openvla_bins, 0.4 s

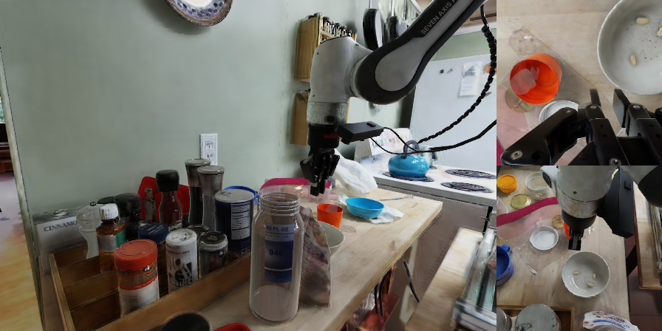R 179 62 614, -2 96 29, -78 16 -61, 20. Camera 315, 2 -98 -20

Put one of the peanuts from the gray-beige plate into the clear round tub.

112 152 113 134 124 132 60
